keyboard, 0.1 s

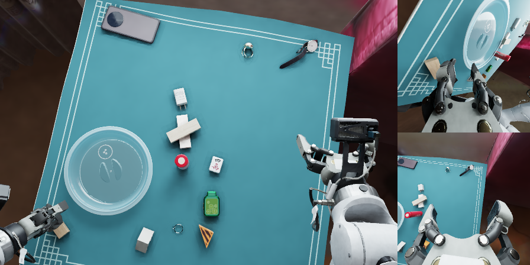R 261 683 107, 2 61 80, 100 0 -2, 121. L -343 875 -47, 45 79 42, 62 -61 50, 32. Camera 948, 0 99 16, 100 0 0

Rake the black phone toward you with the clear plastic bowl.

L> d1 f2 w2 l1 x2
